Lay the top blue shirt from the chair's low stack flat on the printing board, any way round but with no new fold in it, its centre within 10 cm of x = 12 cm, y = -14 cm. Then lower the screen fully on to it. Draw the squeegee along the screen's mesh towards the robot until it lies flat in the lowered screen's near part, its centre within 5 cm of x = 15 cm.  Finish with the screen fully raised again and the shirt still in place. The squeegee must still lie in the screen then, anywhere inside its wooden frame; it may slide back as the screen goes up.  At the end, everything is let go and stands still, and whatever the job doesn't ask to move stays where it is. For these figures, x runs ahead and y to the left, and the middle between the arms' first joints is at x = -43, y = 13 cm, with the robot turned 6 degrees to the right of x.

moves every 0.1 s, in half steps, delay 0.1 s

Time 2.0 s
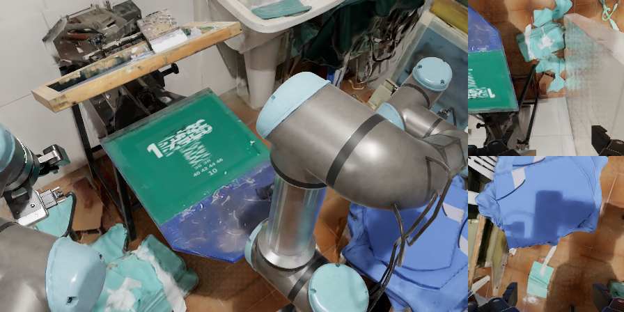C554 R604744440502598518440516421088 L410663358476587543414502448088

R603650410484478497500
R598660394482476497500
R587658384482476499500
R580662373480474499500
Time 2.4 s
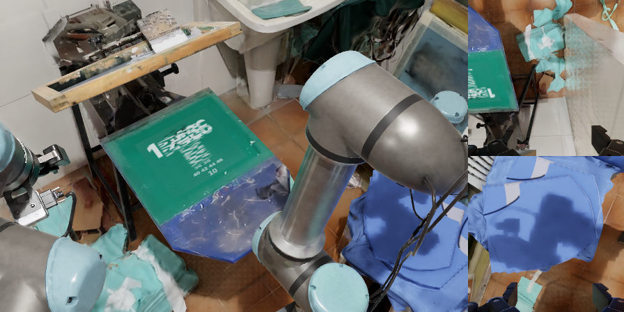C554 R616762430502599512448511416088 L410663358476587543414502448088

R568654370482476501500
R553636379484478503500
R536612398486482503500
R523582424490486503500
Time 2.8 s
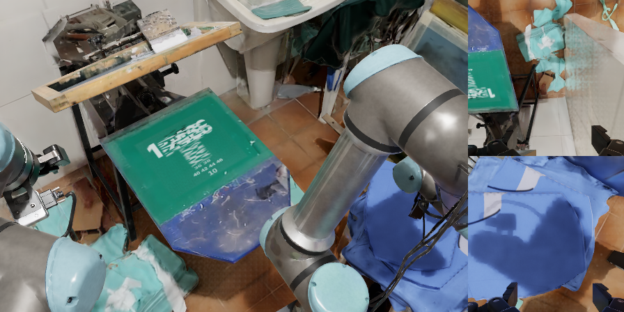C554 R626782414502600504457504410088 L410663358476587543414502448088

R513552451494490502500
R506530472496494502500
R503516484
R502508492
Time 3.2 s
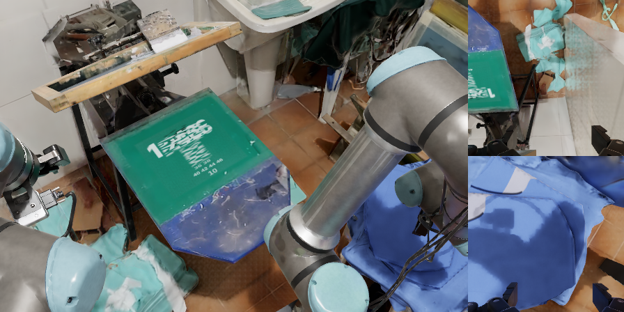C554 R629790407500600500462501408088 L410663358476587543414502448088

R500504496
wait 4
R502512500
R508542496
R513586491
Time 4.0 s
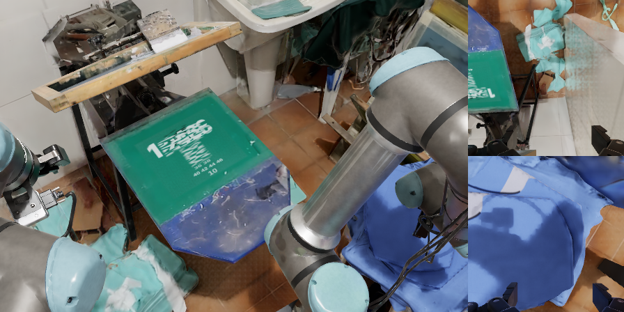C554 R629791406500600500462500407088 L410663358476587543414502448088

R517634483
R513672475
R504696466
R492700460500498498500
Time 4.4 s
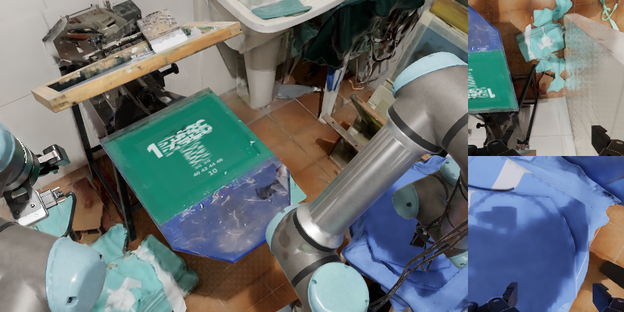C554 R630805404500600500462500407088 L410663358476587543414502448088

R481682459
R480642465
R482594475
R489554485
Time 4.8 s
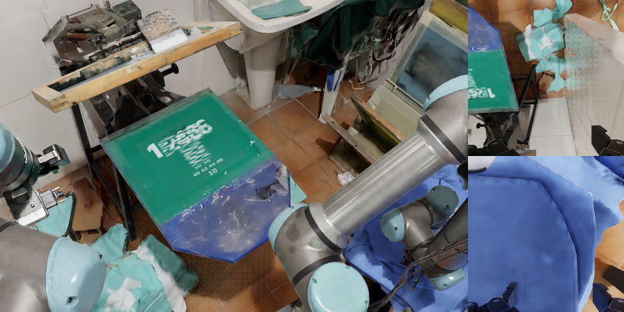C554 R629825400500600500463500407088 L410663358476587543414502448088

R496528492
R500512498
R500504500
hold
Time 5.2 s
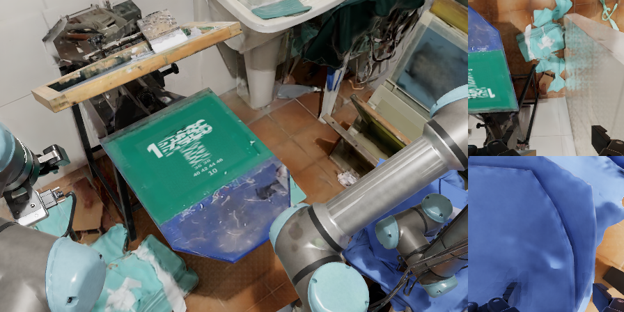C554 R627832398500600500463500407088 L410663358476587543414502448088

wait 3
R500500502
R500502502
R500504502
R502504500
R500506500
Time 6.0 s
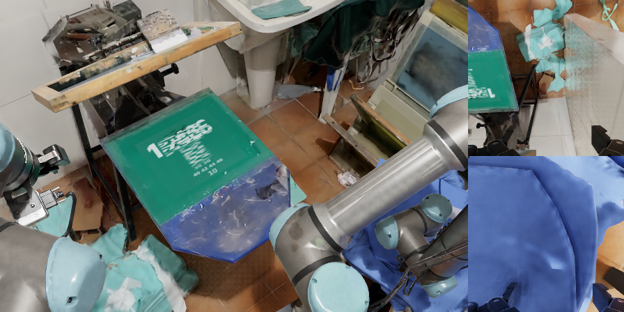C554 R628832398501600500463500407088 L410663358476587543414502448088

R500508500
R500510500
R500508500
R500508500
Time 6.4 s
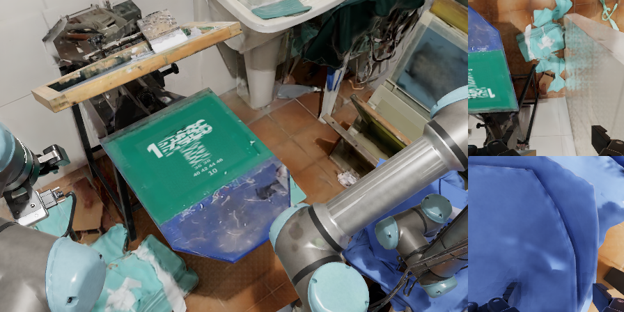C554 R628833398501600500463500407088 L410663358476587543414502448088

R498508498
R498508498
R498508498
R500508500
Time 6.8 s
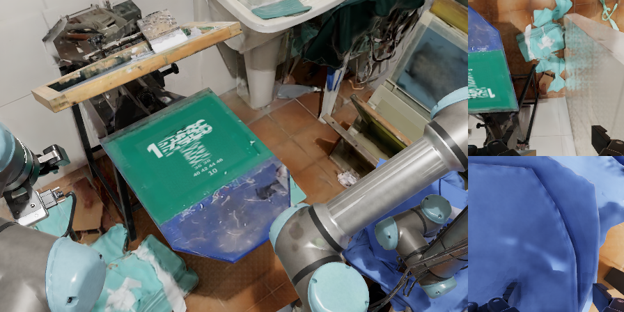C554 R628834398501600500463500407088 L410663358476587543414502448088

R500508500
R500508500
R500500500
R500500500
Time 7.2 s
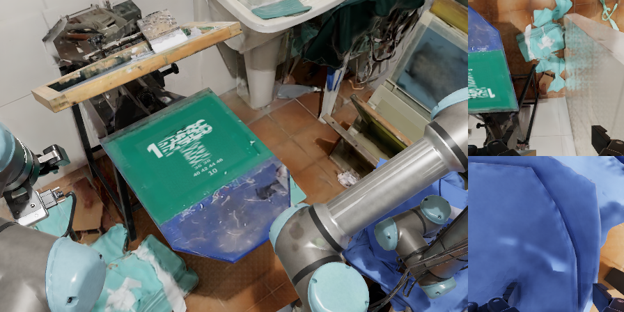C554 R628834398501600500463500407088 L410663358476587543414502448088

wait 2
R493490488
R489480477
R482472465500500500460
R479466459500500500460
R484472467500500500460
